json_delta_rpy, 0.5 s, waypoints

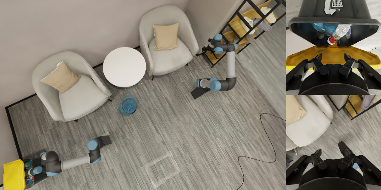R 332 -856 274, -3 1 -100, -67 -74 1, 85. L 82 1763 -75, 17 89 -42, -98 19 1, 81. Camera -149 265 1869, 22 -11 -97, -46 -89 0

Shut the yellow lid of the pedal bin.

{"left": {"position": {"x": -5.4, "y": -30.6, "z": -17.4}, "rotation": {"roll": 1.9, "pitch": -0.5, "yaw": 0.0}}}
